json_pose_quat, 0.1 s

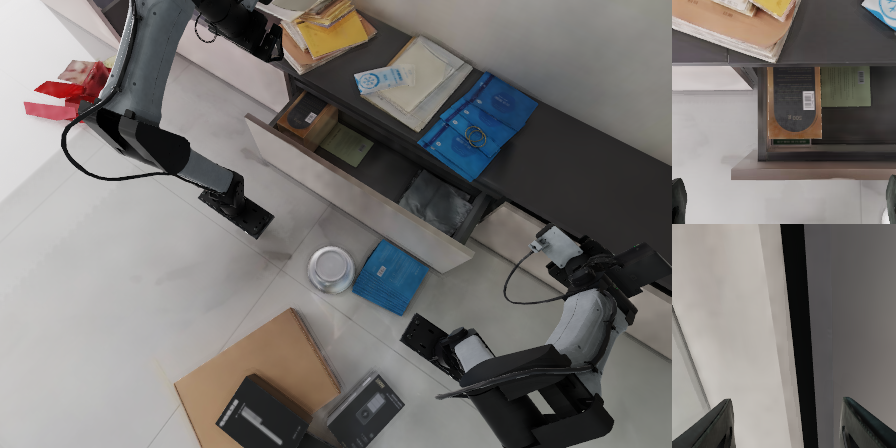R 330 -422 281, 69 -3 -72, 72 -10 69, 52. L 269 370 461, 48 0 -88, 1 -100 0, 98. Camera -103 -79 959, 26 18 -95, 57 -82 0
{"right": {"position": [0.330, -0.422, 0.281], "rotation": [0.259, 0.693, 0.618, 0.267], "gripper": 0.052}, "left": {"position": [0.269, 0.370, 0.461], "rotation": [0.000, -0.969, -0.005, -0.246], "gripper": 0.098}}

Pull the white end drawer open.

{"right": {"position": [0.335, -0.420, 0.258], "rotation": [0.260, 0.657, 0.657, 0.264], "gripper": 0.050}}
